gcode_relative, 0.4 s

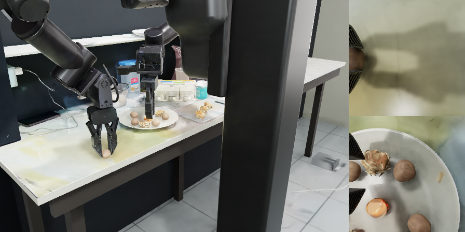R 240 11 54, 0 0 -100, 60 -80 0, 40. L 155 295 22, 0 -1 -100, -26 -97 1, 29. Camera -658 817 517, 64 -68 -36, -73 -69 1

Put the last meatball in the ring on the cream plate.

T1 G91 G1 X-21.2 Y-100.1 Z2.6 A-0.1 B-0.3 C6.8 S40.3
T2 G91 G1 X10.6 Y-27.3 Z46.7 A0.0 B0.3 C0.6 S21.5
